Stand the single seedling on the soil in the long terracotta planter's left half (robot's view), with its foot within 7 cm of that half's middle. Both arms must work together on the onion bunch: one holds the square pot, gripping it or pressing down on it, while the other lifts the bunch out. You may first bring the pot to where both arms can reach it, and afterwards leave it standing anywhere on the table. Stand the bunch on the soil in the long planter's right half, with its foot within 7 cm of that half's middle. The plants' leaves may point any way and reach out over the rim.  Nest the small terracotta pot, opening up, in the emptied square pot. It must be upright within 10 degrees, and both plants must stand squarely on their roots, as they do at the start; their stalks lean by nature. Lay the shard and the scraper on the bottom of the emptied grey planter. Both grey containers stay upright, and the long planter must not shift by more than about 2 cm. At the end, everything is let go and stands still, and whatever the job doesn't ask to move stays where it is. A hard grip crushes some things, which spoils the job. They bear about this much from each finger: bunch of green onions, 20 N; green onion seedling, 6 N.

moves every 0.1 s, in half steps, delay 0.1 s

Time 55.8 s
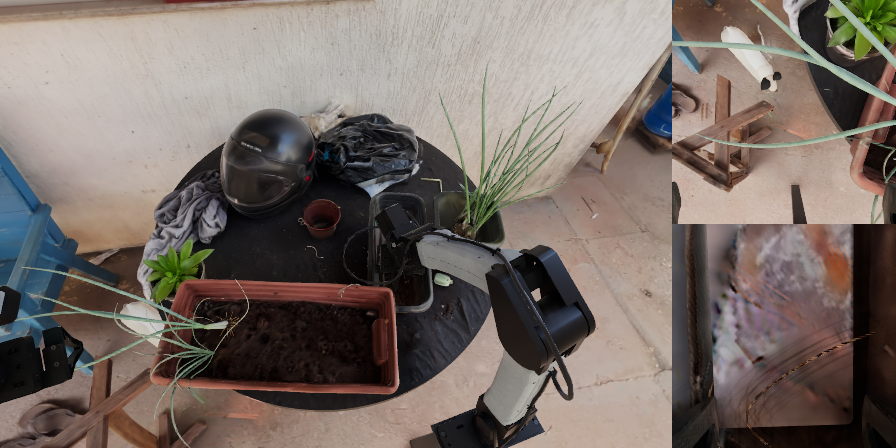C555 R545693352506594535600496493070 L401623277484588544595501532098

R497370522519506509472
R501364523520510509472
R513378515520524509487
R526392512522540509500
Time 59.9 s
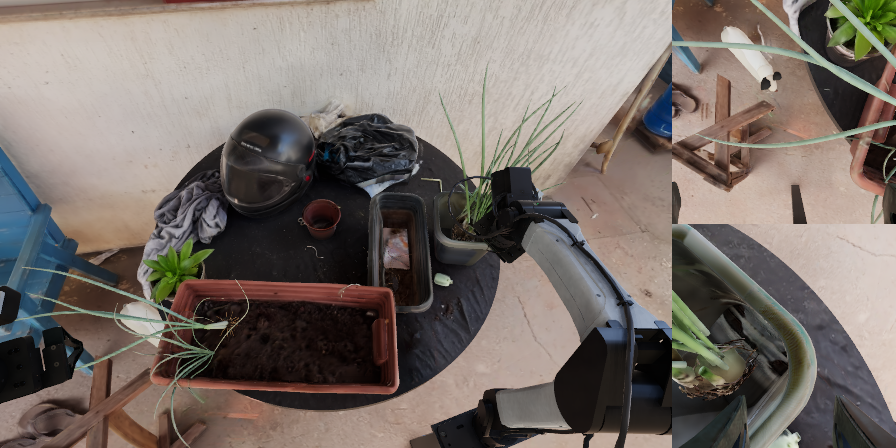C555 R595660350529587540559516421043 L401623277484588544595501532098

hold
hold
R507516506
R510530511
R514540510
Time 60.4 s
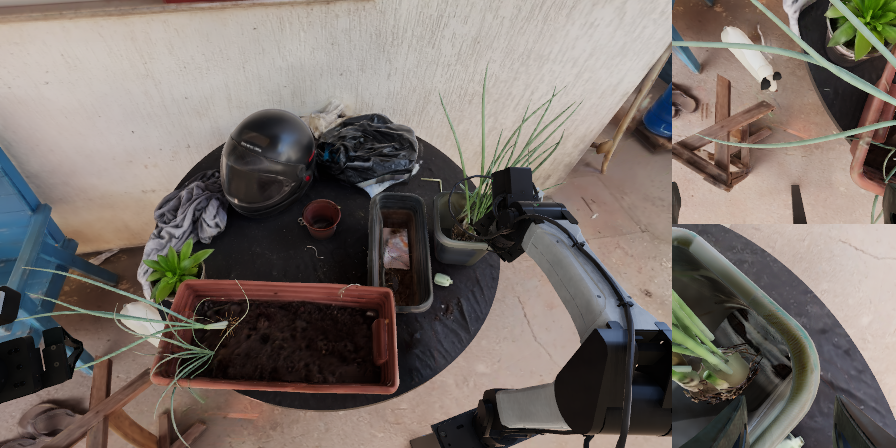C555 R595660351530586541559517421043 L401623277484588544595501532098

R511540507494500499500
R509540506492498500500
R506540508490496500500
R507536506492496500500
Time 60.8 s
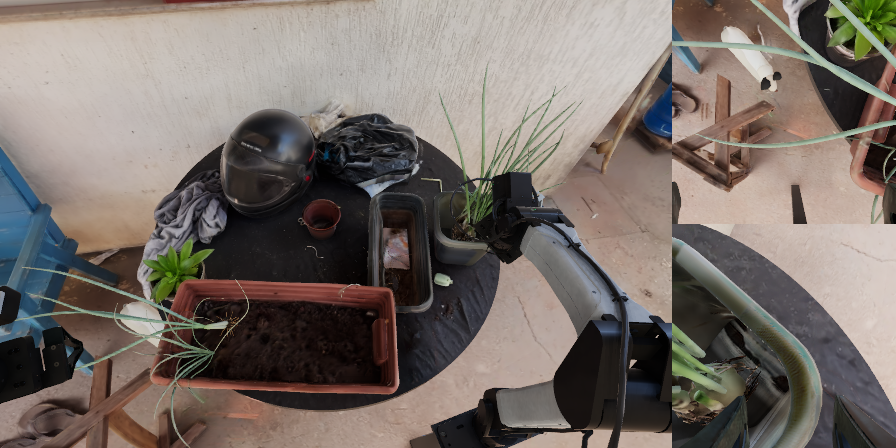C555 R598664353531585542557519420043 L401623277484588544595501532098

R504536507492496500500
R505534505492496500500
R504536507492496500500
R505534505492496500500
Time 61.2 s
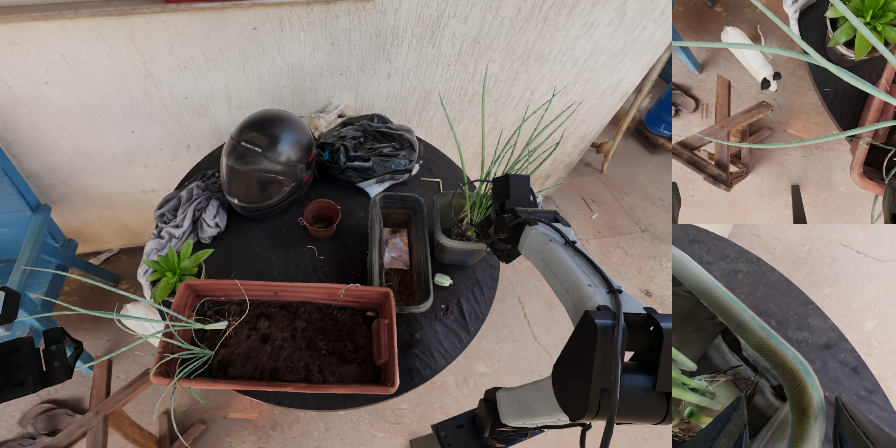C555 R599667354531585542557519420043 L401623277484588544595501532098

R501528502492494500500
R500524500492494500500
R498520500492494500500
R498520500492496500500
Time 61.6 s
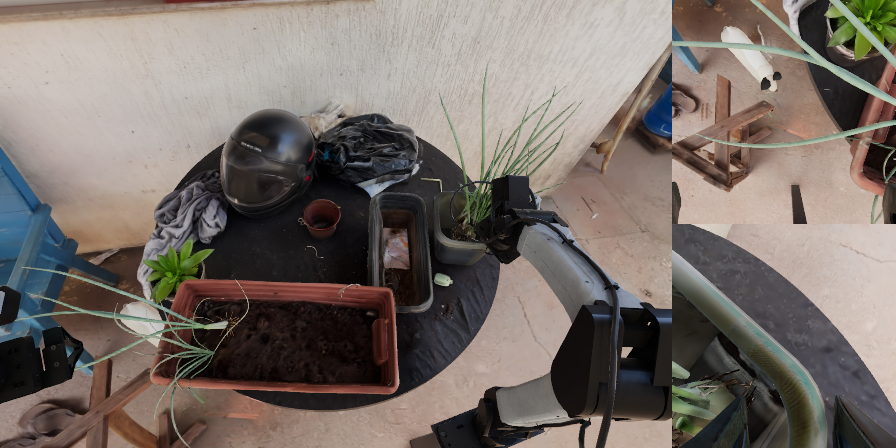C555 R599668354532585542557518420043 L401623277484588544595501532098

R498520500492496500500
R498520500492496500500
R500514500494496501500
R500508500
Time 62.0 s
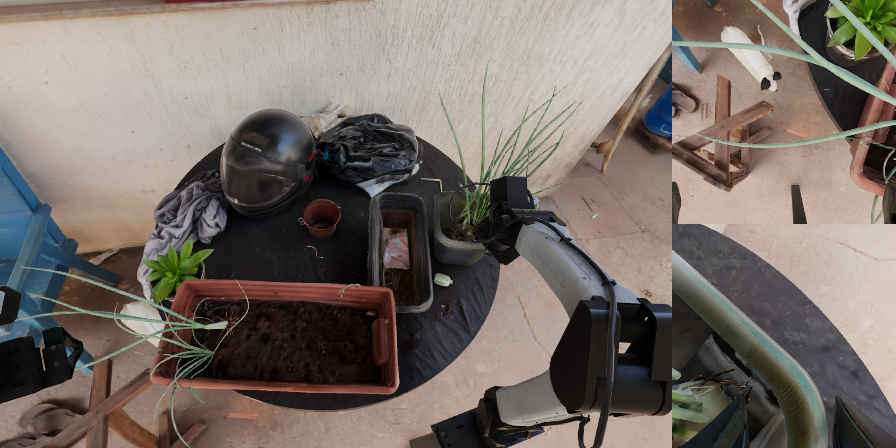C555 R599670354532586541557517420043 L401623277484588544595501532098

hold
hold
hold
hold
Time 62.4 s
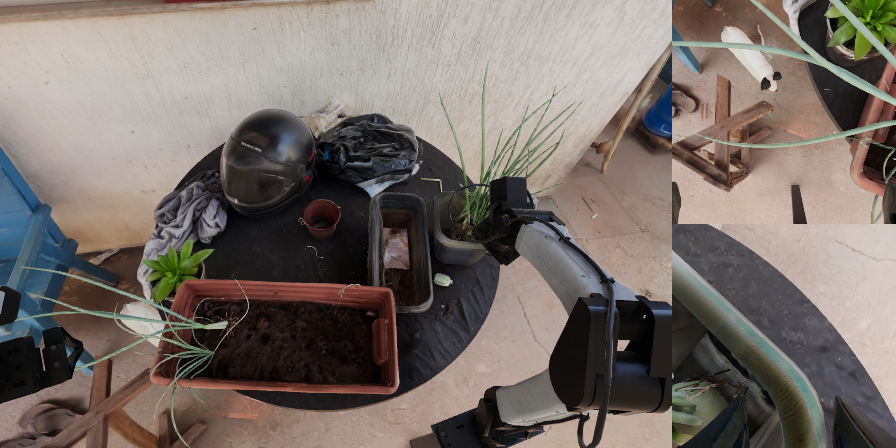C555 R599671354531586540558515420043 L401623277484588544595501532098

R498500500501500502473
R498498500500500500473
R498498500500500500488
hold
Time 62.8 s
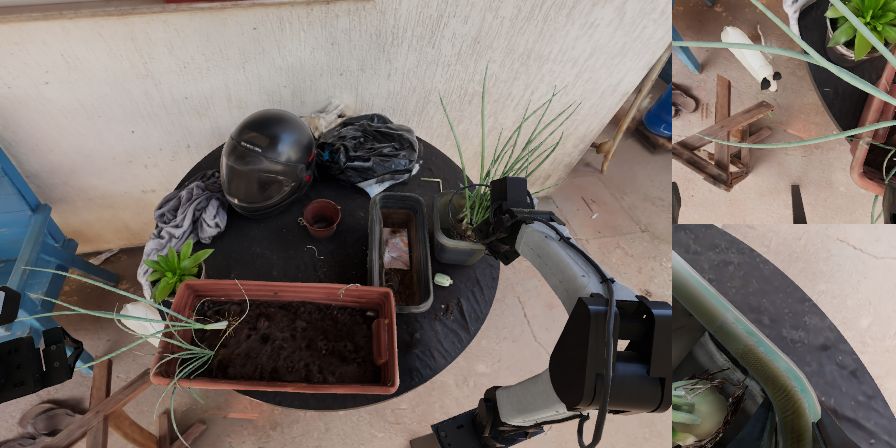C555 R599671354531587540558516420017 L401623277484588544595501532098

hold
hold
R500498500500500500484
R500498500500500500484
R500498502502500500486
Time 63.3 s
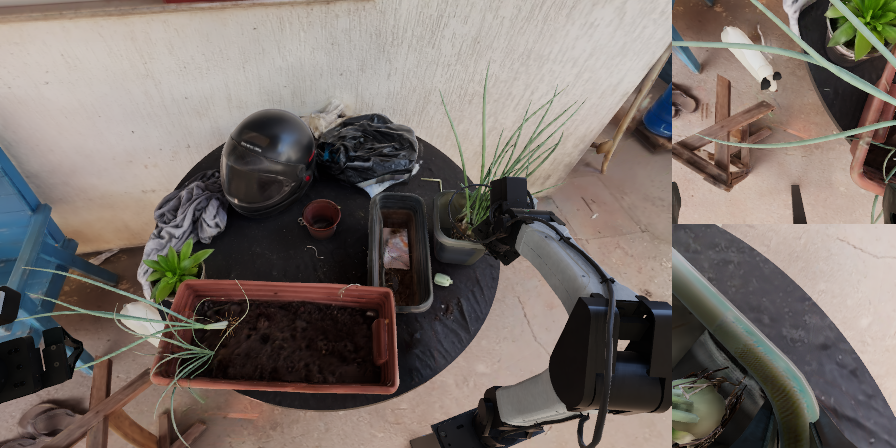C555 R599671354530587540559516420015 L401623277484588544595501532098

R500498502502500500486
R500498500500500500486
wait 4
R500468502
R500438502
R501440506
R500420518513496499490
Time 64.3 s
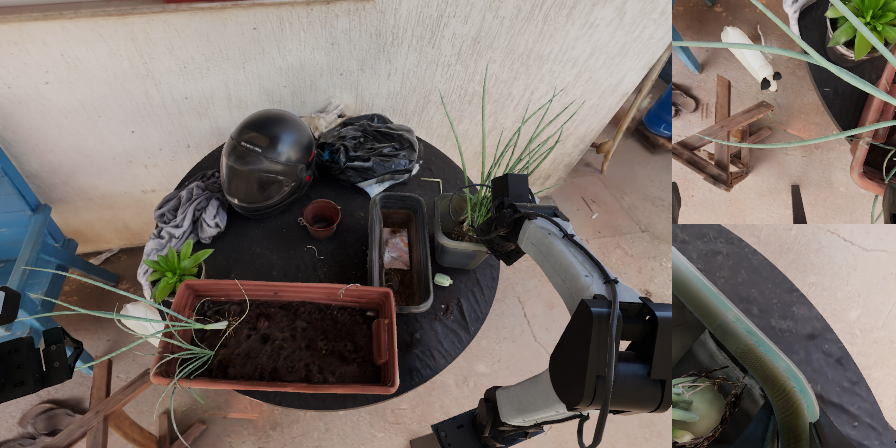C555 R599669352530589534559511420015 L401623277484588544595501532098

R499400522515490499490
R499382522516488500490
R496374524520482501490
R495372519518480500490
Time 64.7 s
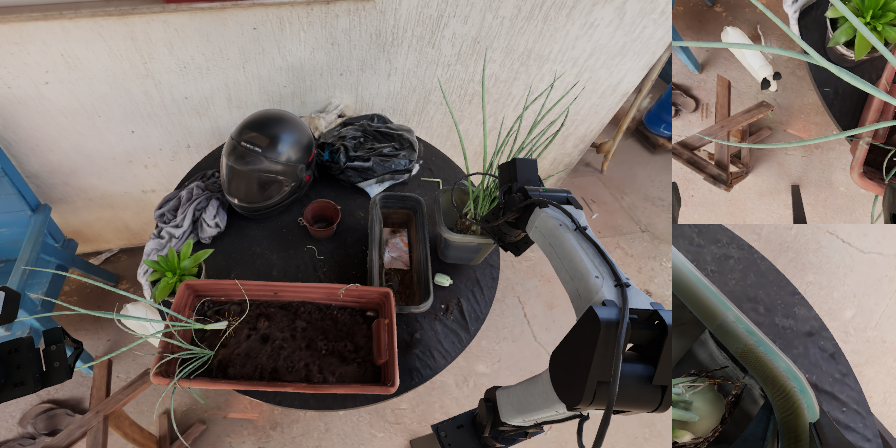C555 R599659352529590534562509422015 L401623277484588544595501532098

R494370515518476500490
R494392517518482500490
R481400510518482500490
R468402496514480501490
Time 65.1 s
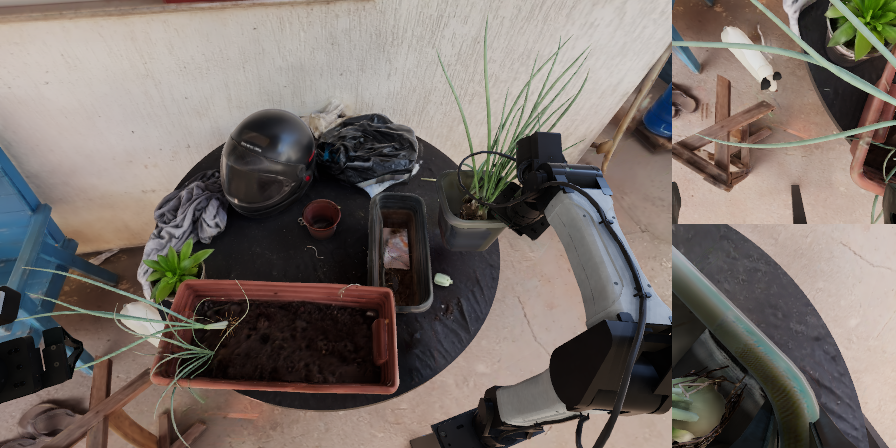C555 R598645353525589538569511429015 L401623277484588544595501532098

R458394494516478502490
R462408503518482502490
R449416498518476504490
R437422487516470504490
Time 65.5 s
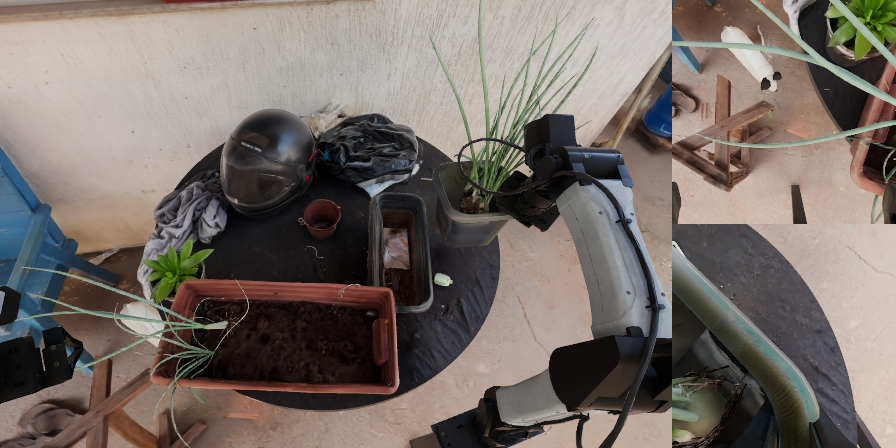C555 R594634351522589540575511435015 L401623277484588544595501532098

R430422483516468504490
R423418479519466505490 L516498502506502501489
R422418475519466505490 L532496504510504500489
R417420470519464507490 L545494502514504501494
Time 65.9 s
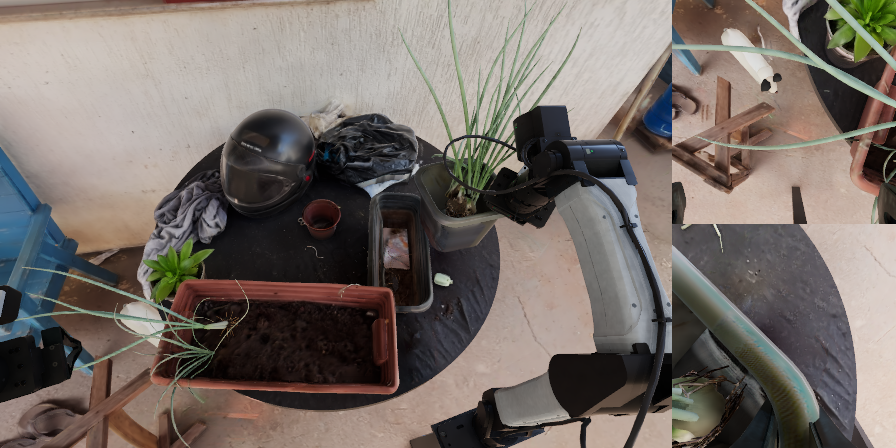C555 R585628347515589542584510447015 L402623278484588546595501531091

R439434479517474506490 L535494498510502500500
R437440479517476506490 L543494500515502499500
R430442473515476506490 L554496505519504498500
R420440466515472506490 L569496502523506499500
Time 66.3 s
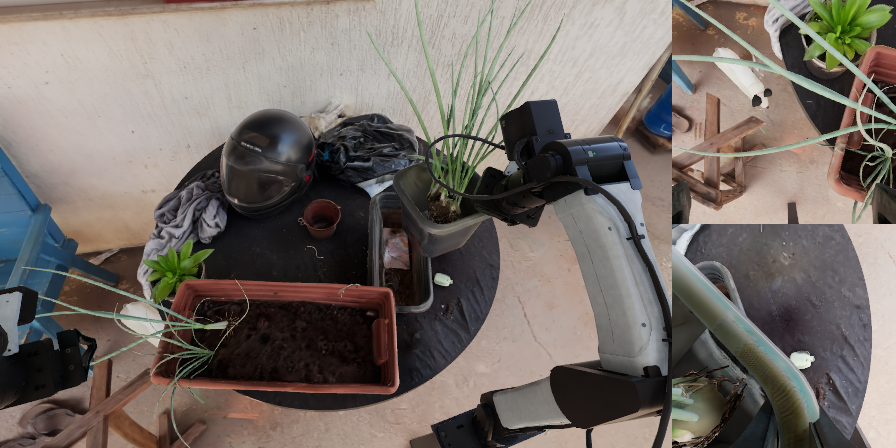C555 R574622343508589545591512461015 L409622279485583554596500526088

R439442473517480508490 L552496498517502498500
R439446473517482508490 L548496497517500498500
R432450467515480508490 L552498504518500500500
R421450462515476508490 L563498505520502501500
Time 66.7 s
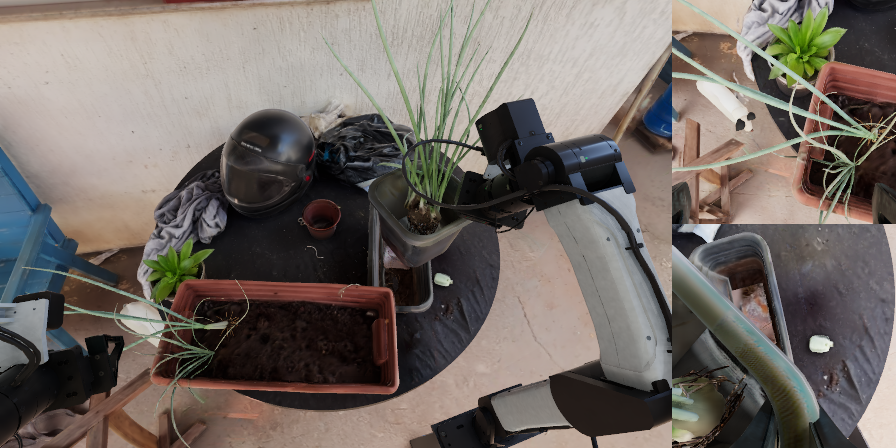C555 R563619339501589546596512475015 L420620280488575565598498520088

R443454472514484510490 L542498498515498499500
R445460472514486510490 L539500499515496499500
R438466467512484509490 L550500504516498500500
R423468459512480509490 L565498505518500500500
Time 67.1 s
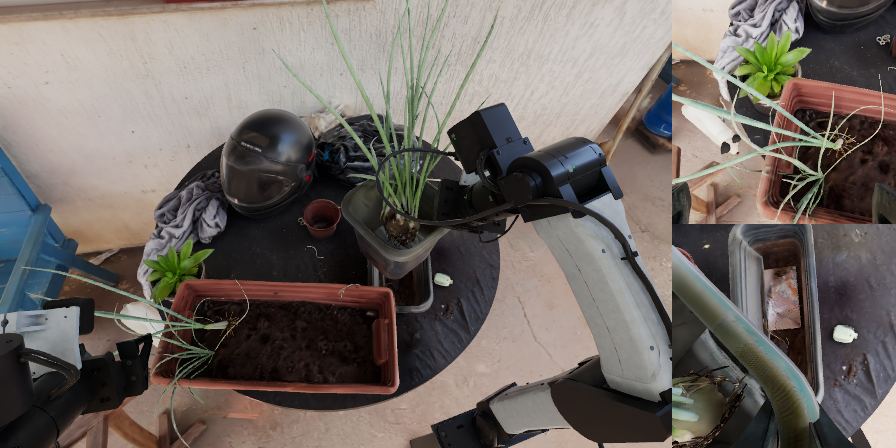C555 R551617334494588546599513489015 L430619281492568573599497514088

R444468468512486509490 L541498502515494499500
R445472470512486511490 L536496503516492500500
R442478470510484509490 L546496505520494501500
R426484464510478511490 L558494506524498502500
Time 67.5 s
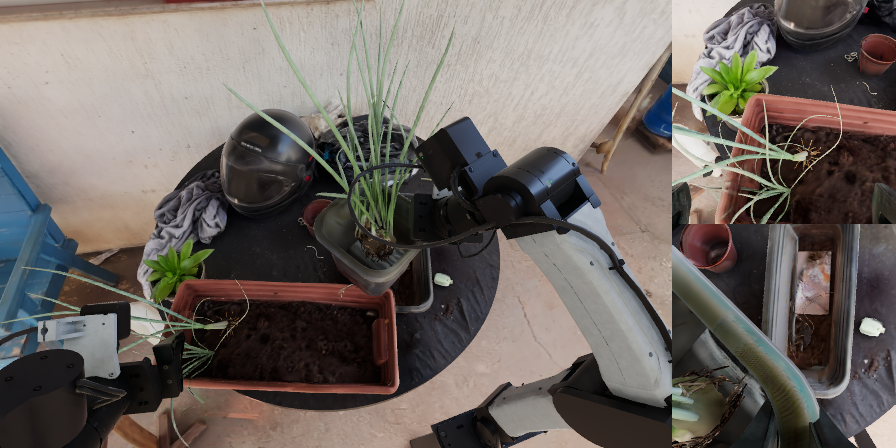C555 R540617328487588545599513502015 L442617283496559580600495508088

R444486474510484511490 L532498504518492502500
R448498477506484508490 L528498503518490504500
R443510470504482507490 L538494505522494503500
R428514464504476507490 L552494506526498504500
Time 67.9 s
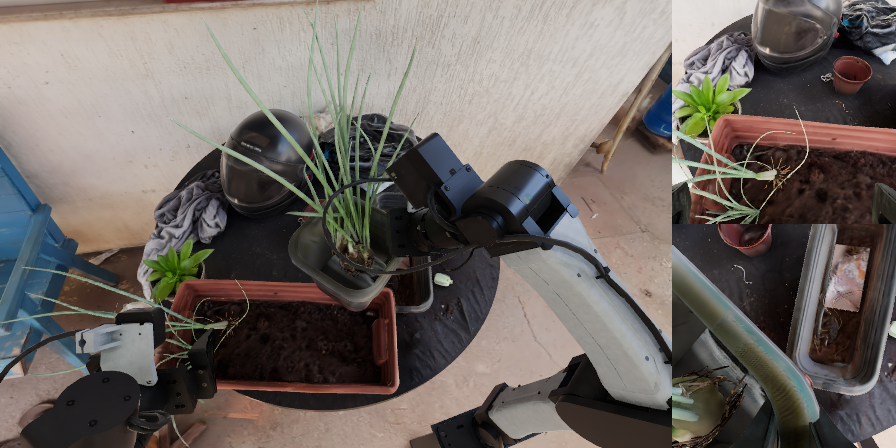C555 R530618323481588544598514515015 L453616284499549587600495504088

R449508471504482507490 L530500505518494504500
R453510472502482507490 L532500506517494506500
R445518472502478507490 L545496509521496505500
R433526463502470507490 L564500509523500508500
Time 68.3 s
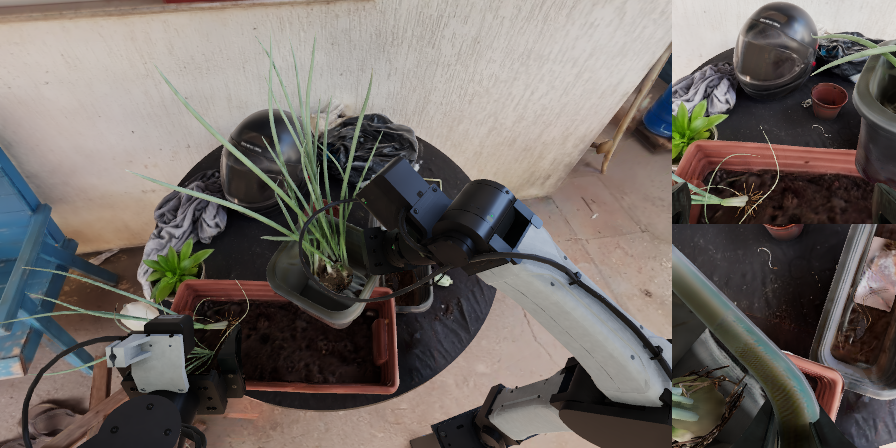C555 R521623319476588542595514527015 L462613285502537593600494500088

R452516470502478507490 L535510506512498511500
R465510475501482506490 L537508507513498513500
R468506480502484509490 L553500509522500511500
R463508481502484509490 L568502508523504514500
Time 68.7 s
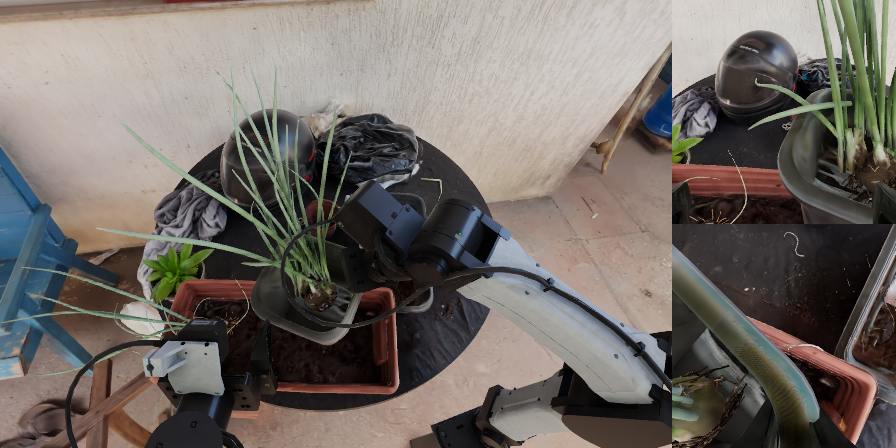C555 R514628316472588539592513537015 L472611286505525597600492497088

R474502481501488506490 L540518505512500519500
R483492486500492508490 L530516511510500519500
R486488490502494509490 L531508516513500515500
R488488491502496509490 L537512515513504515500
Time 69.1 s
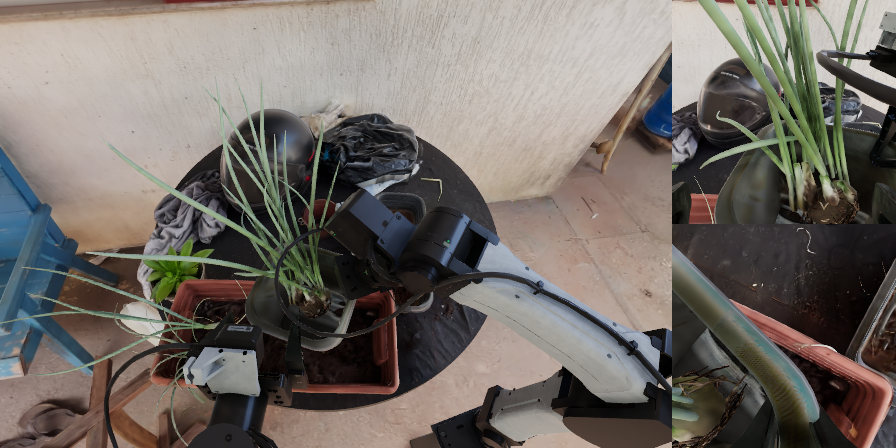C555 R511630315471588537590513541015 L481609288507514599600493494088

R488488491502496509490 L534520512508504518500
R490490491500496508490 L523520508504502517500
R494490492501498506490 L514518512501502515500
R497490495 L506518516499500512500
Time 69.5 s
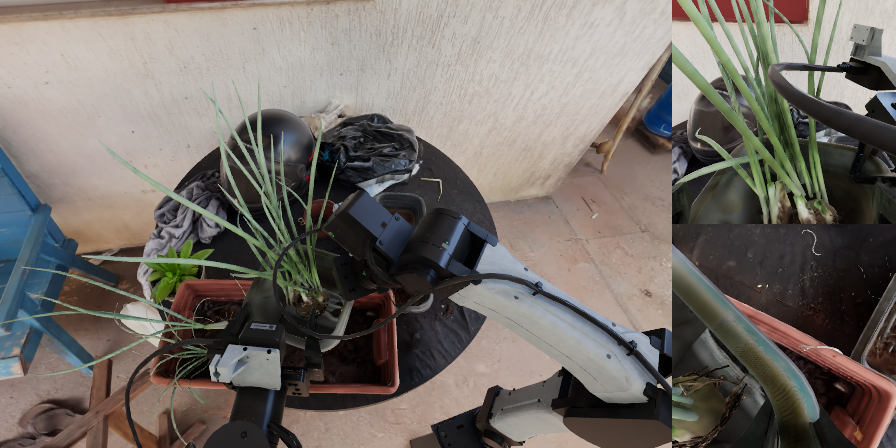C555 R510630314469588537590514542015 L486609290509508599600496492088

R499490496 L506518518498500510500
R500492498 L507516520498500508500
R500494498 L503512523
L503508523
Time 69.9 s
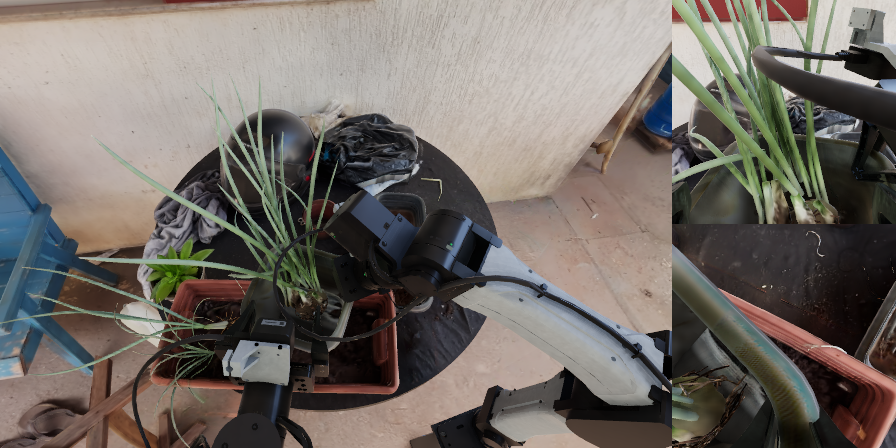C555 R510629314468587537589515543015 L487611292508509599600499492088

L503504521
L505502515
L504498511
L502496509
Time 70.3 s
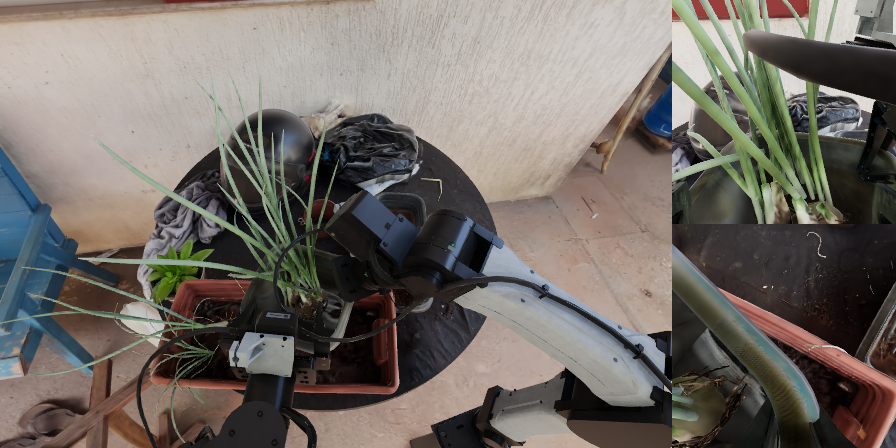C555 R510629313467587537589515543015 L488612294507509599600501493088

L500494508
L501494506
L501494502
L501492502
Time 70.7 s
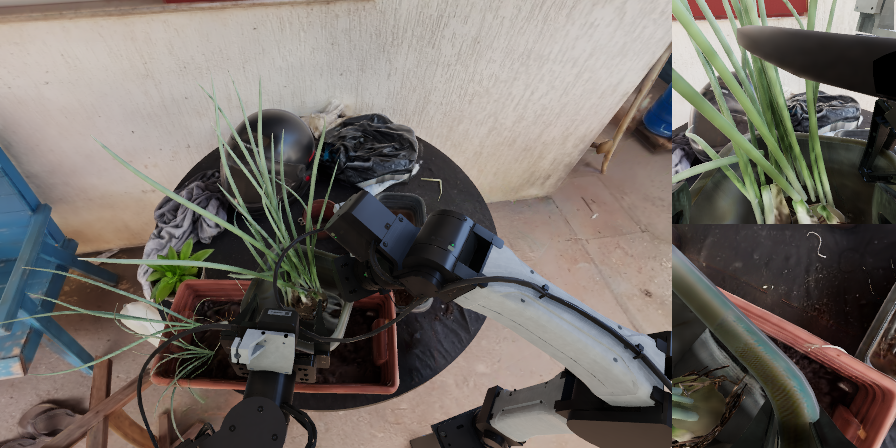C555 R510629313467587537589515543015 L488613295508510599600502492088

L500494500
L498496500
hold
hold
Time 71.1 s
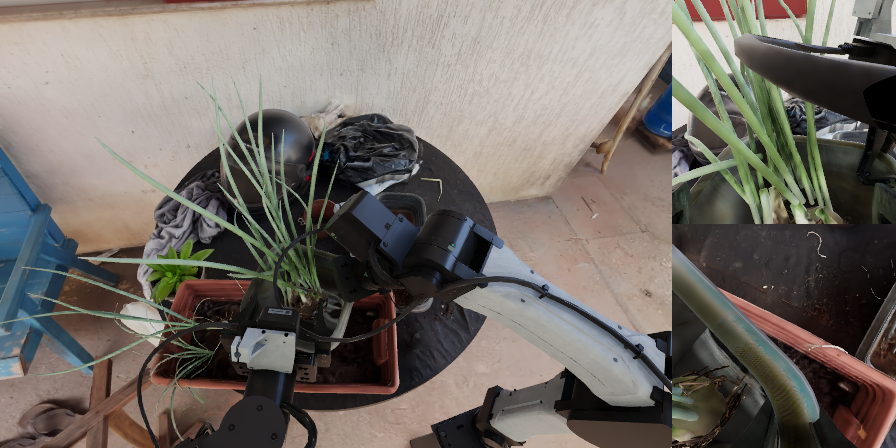C555 R510629313467587537589515543015 L488612295508509599600501492088

L497502528500496500500
L494506552502490499500
L497510547500492500500
L502514542
L505506538
